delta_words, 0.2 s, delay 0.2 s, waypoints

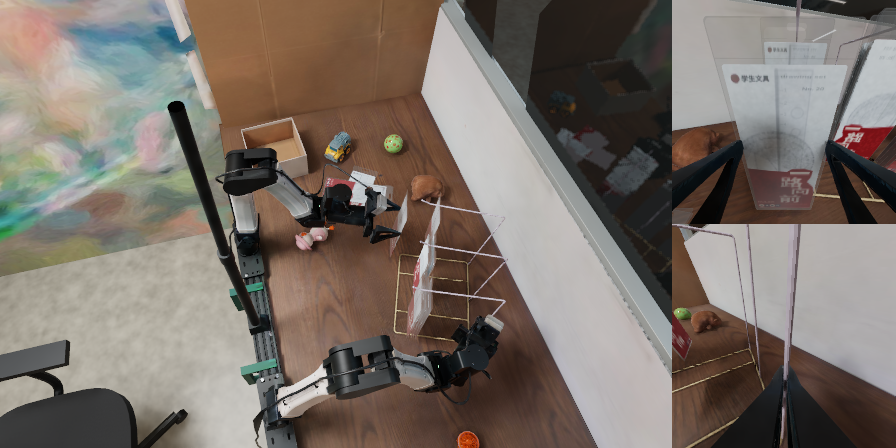R 384 1092 388, 60 16 78, 79 1 -61, 3. L 168 1056 662, 99 11 -8, -8 -2 -100, 82. Camera 1240, 0 85 52, 100 0 0

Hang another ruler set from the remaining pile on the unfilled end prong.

R up 1 near 1 tipaway 0 close 3 L right 9 up 31 near 7 tipaway 1 cw 1 tipright 5 close 11
